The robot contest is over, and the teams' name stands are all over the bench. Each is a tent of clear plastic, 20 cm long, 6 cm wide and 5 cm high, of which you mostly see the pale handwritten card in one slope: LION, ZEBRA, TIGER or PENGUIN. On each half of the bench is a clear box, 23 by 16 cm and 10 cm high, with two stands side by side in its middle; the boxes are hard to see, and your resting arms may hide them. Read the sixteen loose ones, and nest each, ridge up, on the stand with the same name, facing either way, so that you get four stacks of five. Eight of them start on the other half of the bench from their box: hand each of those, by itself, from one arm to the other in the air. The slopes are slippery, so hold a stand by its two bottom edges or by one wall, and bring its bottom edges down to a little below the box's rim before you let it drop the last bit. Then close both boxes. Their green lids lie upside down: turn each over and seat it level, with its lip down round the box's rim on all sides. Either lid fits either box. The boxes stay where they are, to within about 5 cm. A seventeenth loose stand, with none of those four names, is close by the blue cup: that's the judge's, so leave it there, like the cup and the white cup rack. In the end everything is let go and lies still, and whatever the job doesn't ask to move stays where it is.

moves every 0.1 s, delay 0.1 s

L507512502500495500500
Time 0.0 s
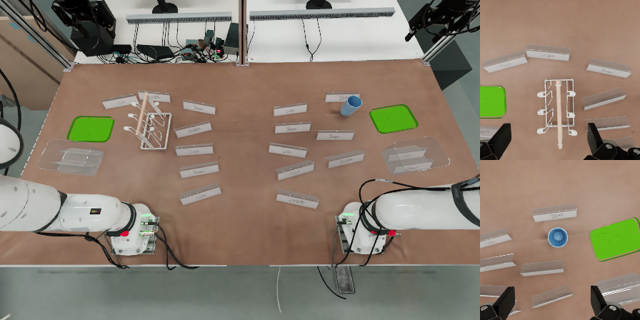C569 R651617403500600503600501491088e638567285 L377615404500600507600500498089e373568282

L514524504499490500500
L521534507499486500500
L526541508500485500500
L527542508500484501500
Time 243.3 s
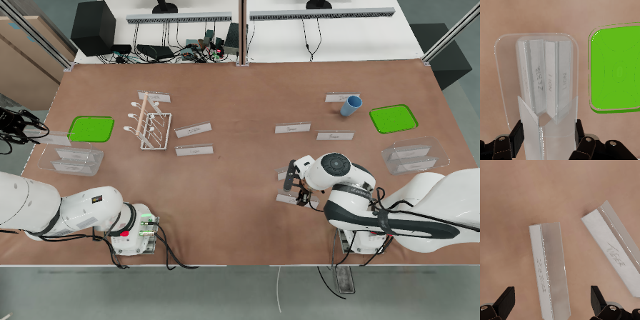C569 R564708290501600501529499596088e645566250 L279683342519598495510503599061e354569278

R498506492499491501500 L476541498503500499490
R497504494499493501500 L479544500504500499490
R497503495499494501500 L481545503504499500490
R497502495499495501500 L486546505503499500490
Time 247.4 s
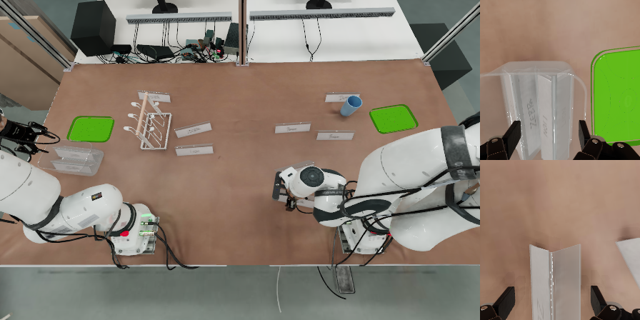C569 R556733288500600499520501598088e611569276 L269703343520598502511496599071e346576291

R495503503 L506480491495499501500
R495502502 L506481491495499501500
R495502502 L506482491495499501500
R495502501 L505482491495500501500
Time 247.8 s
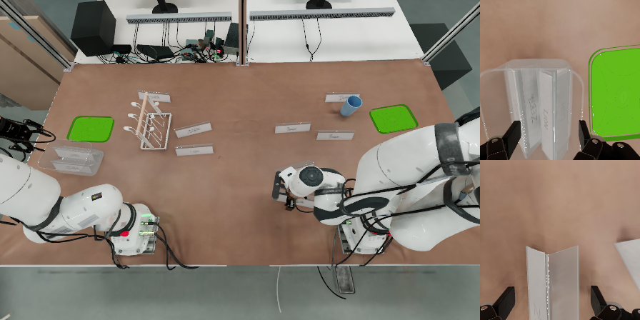C569 R556734289500600499521501598088e610570277 L269698343520598502511496599071e347575289

R495502501 L505483490495500500500
R495502500 L505483490495499500500
R494502500 L504483491495499501500
R495502500 L504486491496499501500
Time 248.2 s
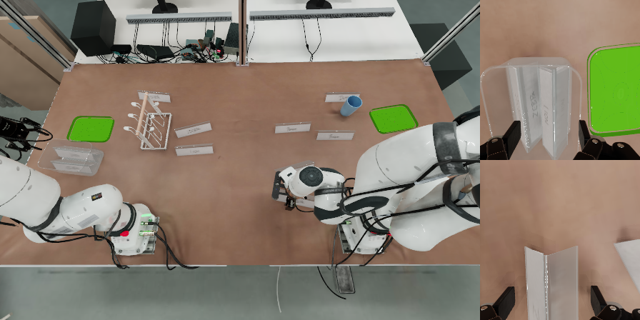C569 R556735289500600499521501598088e610570278 L269695343520598502511496599071e348574288

R497502500 L505489491496499501500
L506491490495499501500
L506493490495499501500
L506494490495499500500
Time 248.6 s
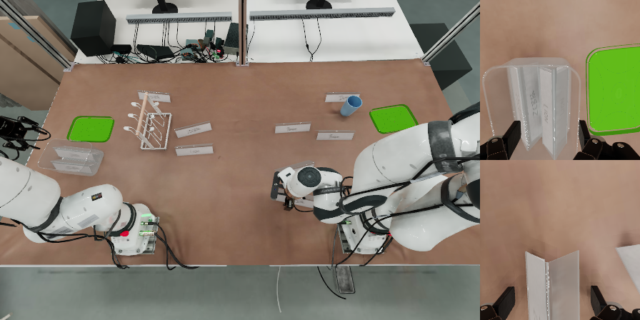C569 R555735289500600499521501598088e609571279 L269693343520598502511496599071e348573287

L506494490495499500500
L505494492497500500500
L503495495
L502498497
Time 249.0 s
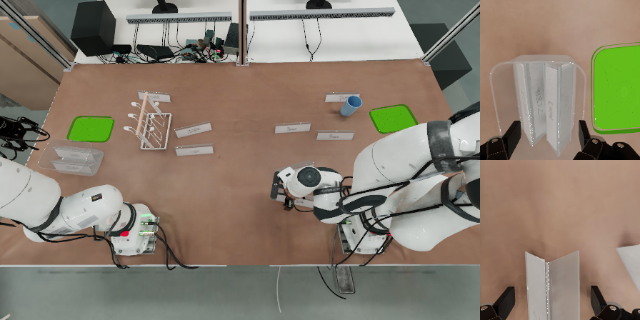C569 R555735289500600499521501598088e609571279 L269692341520598498510500599071e349573287

L502500498
L502502498
L502503499
L501502500
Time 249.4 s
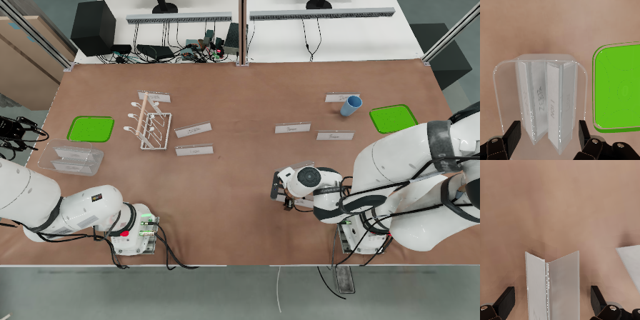C569 R555735289500600499521501598088e609571279 L270691340520598498510500599071e349573286

hold
hold
hold
R500499500500499500460 L499500501500500501518
R500499500500499500460 L499500501500500501518
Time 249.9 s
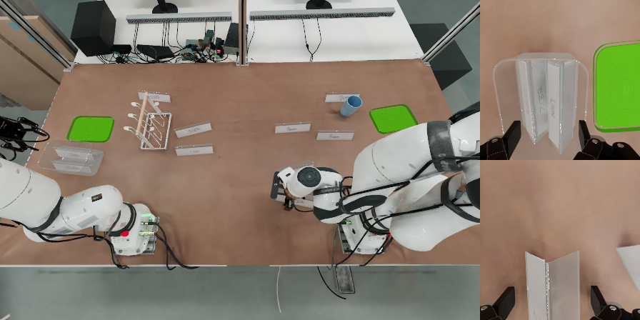C569 R555735289500600499521501598088e609571279 L270692340520598498510500599071e349573286

R500499500500499500460 L499500501500500501518
R500499500500499500460 L499500501500500501505
R500500500500500500500 L500500500
R500500500
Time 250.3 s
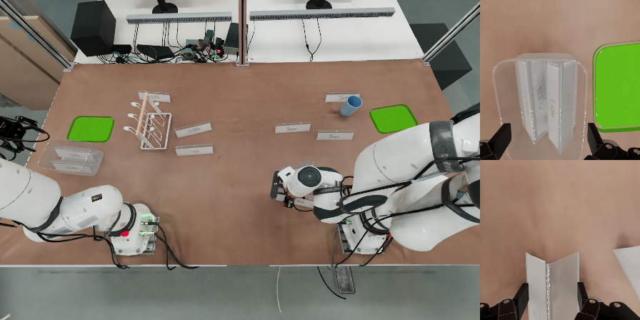C569 R554735289499600500521500598060e609570279 L270691340520598498511500599089e349573286

hold
R500500500500500500514
hold
hold
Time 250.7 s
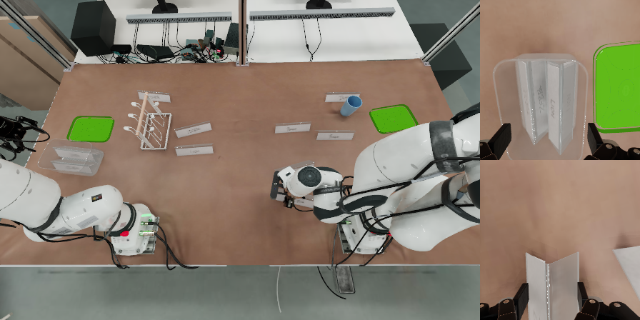C569 R554735289499600500521500598062e609570279 L270691340519598498511500599089e350572286

R500500500500500500496
R500500500500500500486
R500500500500500500486
hold
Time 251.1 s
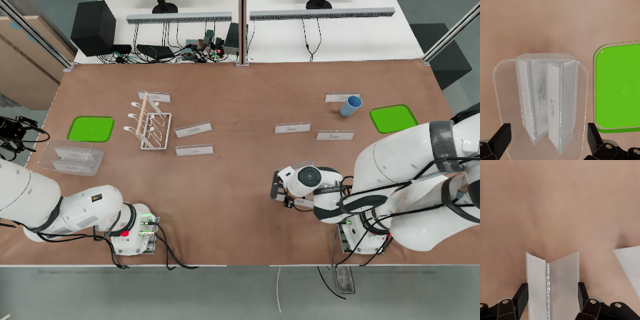C569 R554735289499600500521500598061e609570279 L270691340519598498510500599089e350572285

hold
hold
R500500500500500500460 L512498507
R500500500500500500460 L524497513
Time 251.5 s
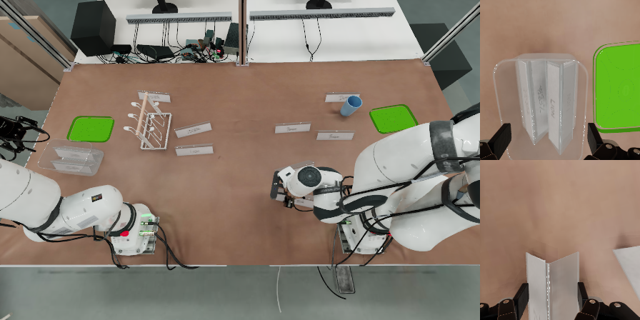C569 R554735290499600500521500598061e609570279 L270691340519598498510500599089e350572285

R500500500500500500460 L536495519500499499500
L542493521
L541493520
R500485500 L540493518
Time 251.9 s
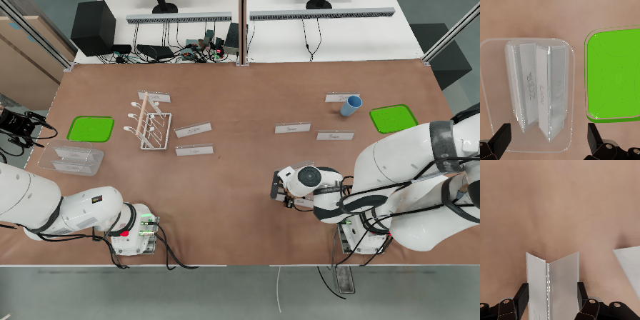C569 R554735290499600500521500598060e609570278 L280690346520598497510501600089e353571283

R500470500 L540493517
R501457501 L539494517501499500500
R502448506502501499490 L541494518
R503444508503504500490 L541494518501498500500
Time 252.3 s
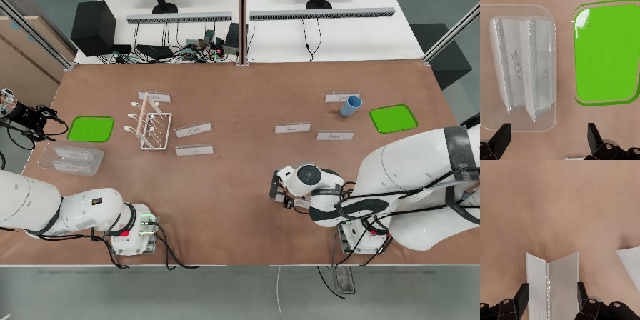C569 R553730288499600498523503597060e613569274 L292689353520598497509501600089e357569279

R503448508502505500490 L539494517
R501454505501509500490 L540494517
R498460503500513500490 L540493517
R495465502500515500490 L538494516500499500500
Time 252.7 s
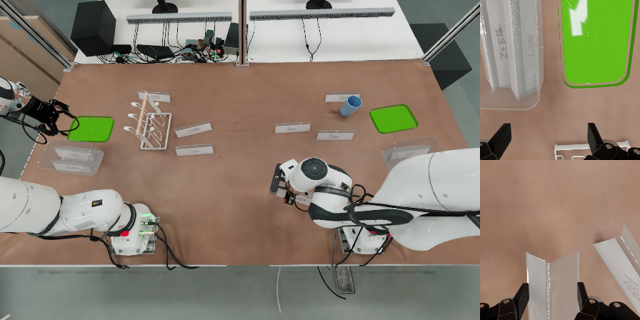C569 R552717291500600500531500595060e626565262 L305687359520598498508500600089e360568276

R493466501499518500490 L539494516
R492466501499519501490 L540494516500498500500
R492467501499519501490 L539494515
R493466503499519501490 L540494515
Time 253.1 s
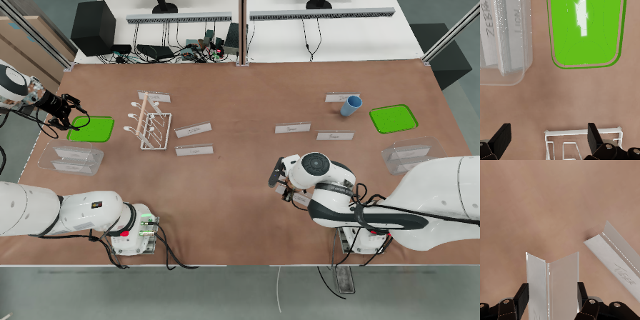C569 R550708292500600501546499589060e632565257 L318685364520598498507501600089e362567274

R493465503498520500490 L541494514
R493466503498519500490 L539494514501498499500
R492466504498520500490 L541494514
R491466503498520501490 L542494514
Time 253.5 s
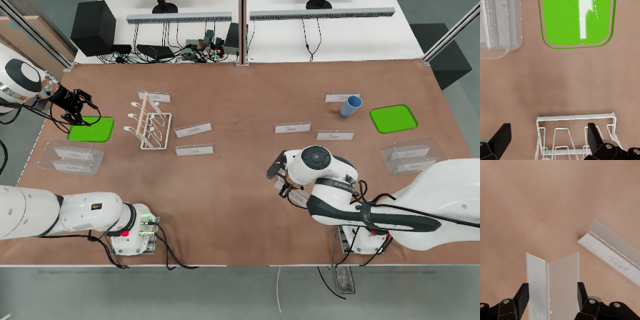C569 R547700294500600502562499578060e635565253 L330683369519598498506501600089e364566272

R492468502498519501490 L542494513
R491470504498519501490 L544494514501498498500
R490472506499520500490 L546494514501497498500
R490475506498519500490 L545494513501497497500
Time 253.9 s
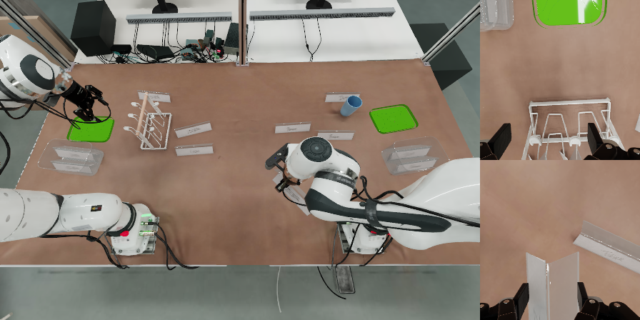C569 R545693296499600502576499565060e637566251 L343682373518598498506501600089e366566271

R488479509498519500490 L546494513501497497500
R487482512498519500490 L547494513501497496500
R486485513498518500490 L547494512501497496500
R484489516498519499490 L549494512501497496500
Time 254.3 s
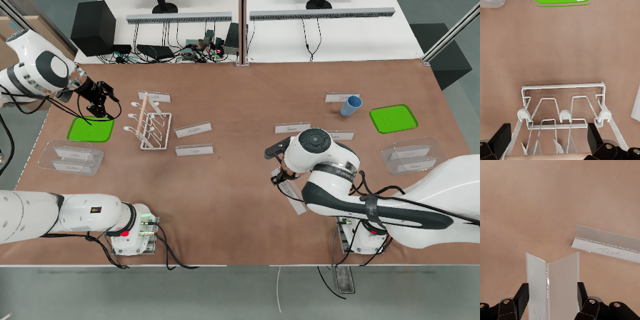C569 R541688300499600502587500548060e636566250 L356680377517599498505501600089e368566270

R482493518497519499490 L550494512501497496500
R481497519497518499490 L548494511501497495500
R481500522496518498490 L549494510500498495500
R480501524496518498490 L550494510500498495500
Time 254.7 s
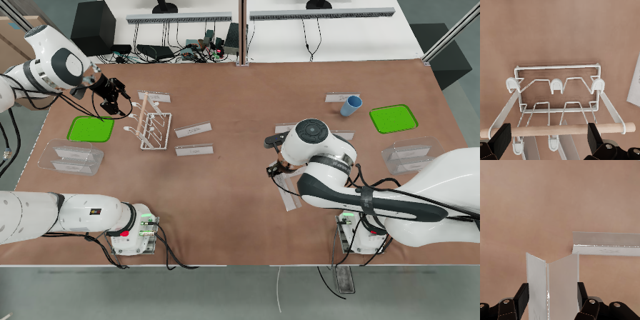C569 R538685305498600503595501530060e633566252 L369679379517599499503500600089e370566270

R480501523496517498490 L549494511500497495500
R480501523496517499490 L550493511500497495500
R481500524497518499490 L551492511500497495500
R483500523497517499490 L549492512500497495500
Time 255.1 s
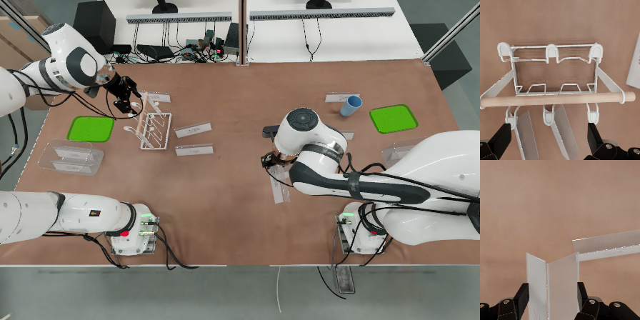C569 R533685312498600503599501511060e628565258 L383678381517599500502500600089e371565270

R483499524497518499490 L551492511500497495500
R484499525497518499490 L552492511499498495500
R485500524497517499490 L550493511499498495500
R486500525496518499490 L551493511499498495500
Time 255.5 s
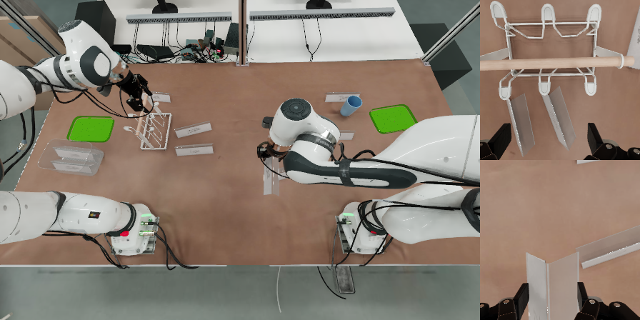C569 R530685320498600503600502492060e624566264 L396676382517599501501499600089e373565270

R487500526496518499490 L553495511498497495500
R488500525496518499490 L552496511498497495500
R489500527497518499490 L553498511498497495500
R490500527497518499490 L554499511497498495500
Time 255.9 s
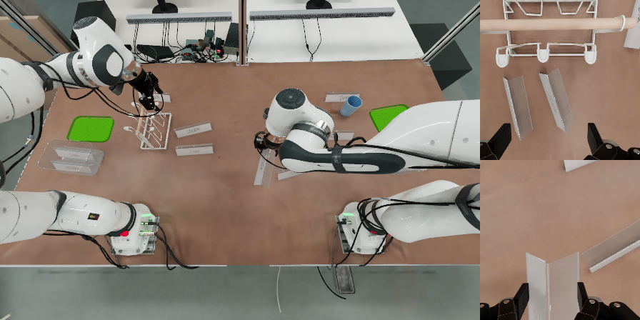C569 R527685327499600503596502473060e621566270 L409673382517599502500498600089e375566270

R491499527497517499490 L553499511497498495500
R492499528496518499490 L555499510497498495500
R493499530496518499490 L556499510497498495500
R494500529497518499490 L554499509497498496500
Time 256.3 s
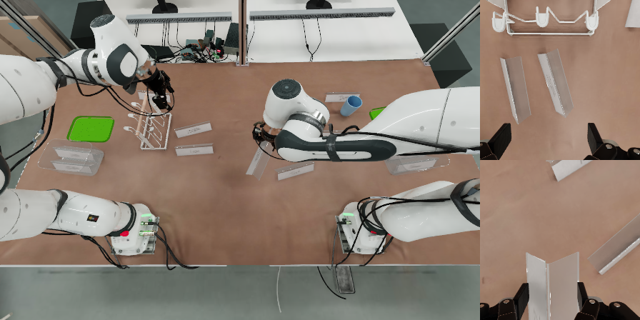C569 R525684335499600503589502455060e619567276 L423671382517598503499497600089e377566272

R495500530497518499490 L554499508497498496500
R496500530497518499490 L554499507497498496500
R496500530497517499490 L552500507497498496500
R497500531497518499490 L552500506497498497500
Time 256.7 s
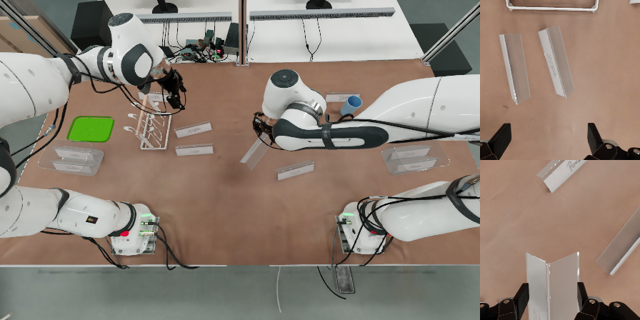C569 R525684343499600503579502439060e617569281 L438669381519598504497497600089e379566274

R498500531497518500490 L553500506497498497500
R498500530497518500490 L551500506497499498500
R499500531497518500490 L551501506497499498500
R499500532497518499490 L551501506497499499500
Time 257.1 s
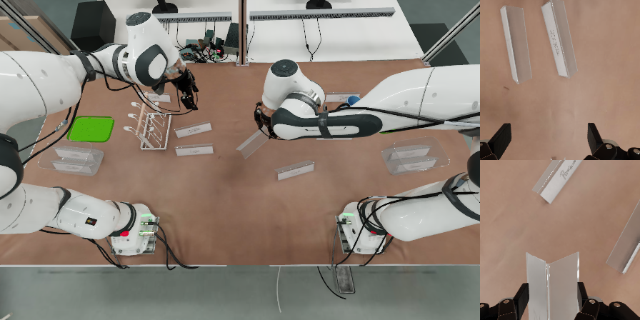C569 R525684352499600503566503425060e616570286 L452668380520598504496497600089e382567277

R499500531497517499490 L549502506497499499500
R498500531497518499490 L551502506497499499500
R498501531497518500490 L550502506497499499500
R498501529497517500490 L547502506497499499500
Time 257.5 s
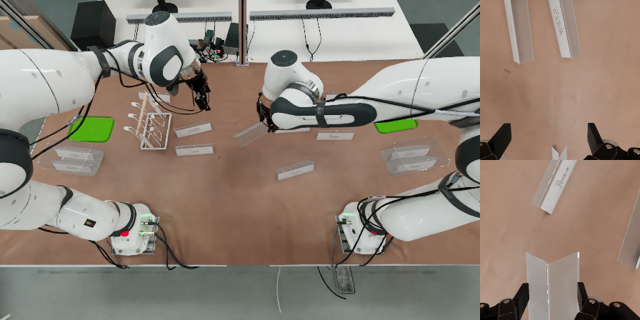C569 R525684360499600503551503414060e614572290 L465666378521598504495497600089e385568280

R498501522497512499490 L536504507497499499500
R498500519497510499490 L530508508496499499500
R498500516497509499490 L525512509496499500500
R498500515498508499490 L524514509497499500500
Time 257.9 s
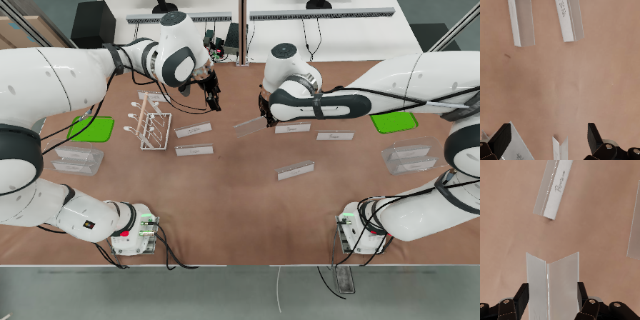C569 R525684367499600502538502408060e613573294 L475665377521598504494497600089e388570284

R498500514498507499490 L523514508497499500500
R498500512498506499490 L521513508497499499500
R498500510497505499490 L518511508497500499500
R498501510497504499490 L516510509
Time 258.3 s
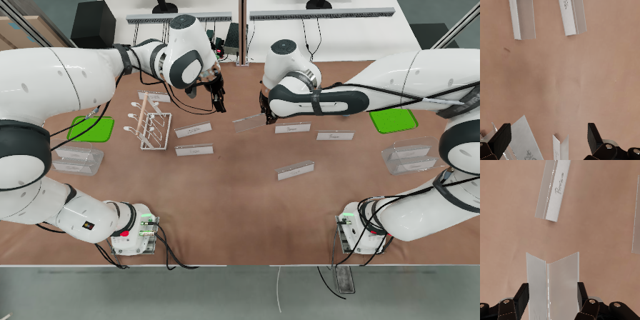C569 R525684370499600502531502405060e613574296 L480668377521598504493498600089e390571286

R498501509498504499490 L516510509
R498501509498504499490 L516510509
R498501508498503499490 L515510508
R498500506498502499490 L512510509
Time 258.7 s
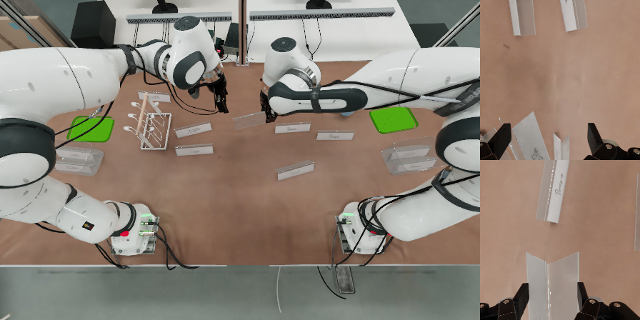C569 R525684372500600502527502404060e612575297 L483668377521598504494498600089e391572288

R498500504 L510509509
R498500503 L508508509
R498501502 L507507509
R498501502 L507507509
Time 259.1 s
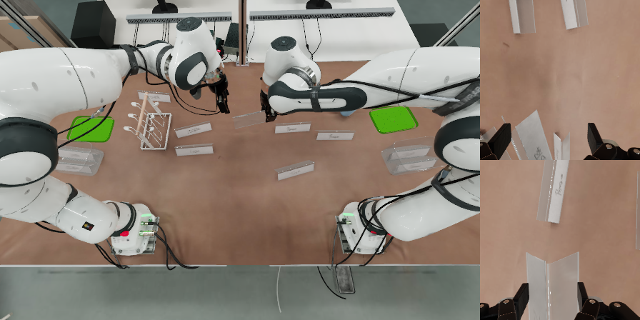C569 R526684373500600502525502403060e612575298 L484669377521598503494498600089e392572289

R498501502 L507507509
R498501502 L506507508
R498501501 L504505506
L502503503
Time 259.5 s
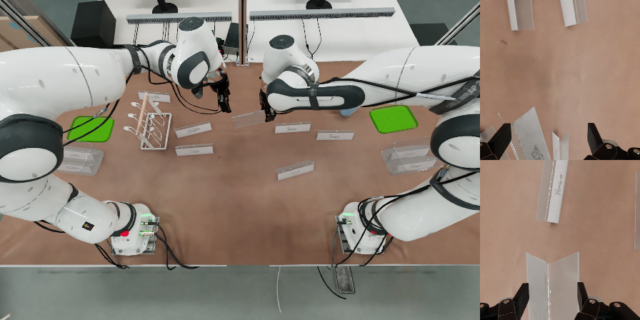C569 R525684373500600500525500403060e612576299 L485671379521598503493499600089e393573291

hold
L497497498
L496496497
R502499500 L496497497
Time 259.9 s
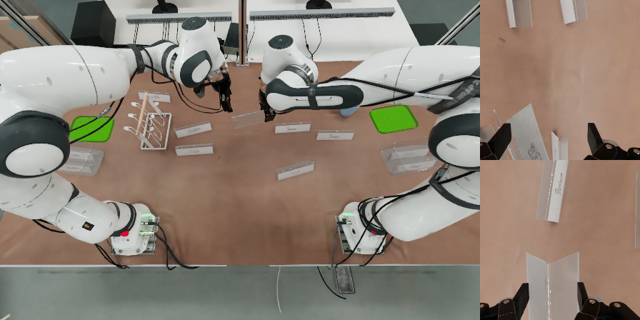C569 R525684373500600500525500403060e611577299 L486671380522598502493500600089e394575293

R502499500 L496498497
R501499500 L496498497
L497498497
L497498497
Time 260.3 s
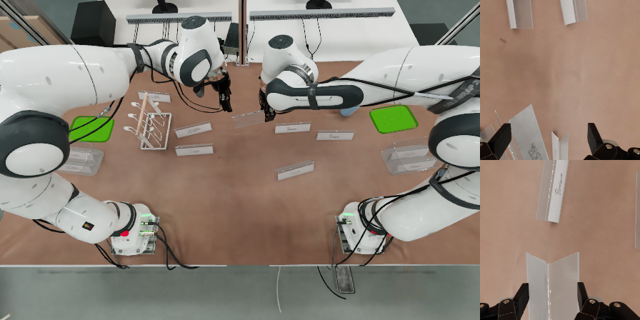C569 R525684373501600500525500403060e611577299 L486671380521598501493500600089e394574293

L498499497
L498501497
L498502497
L498502498
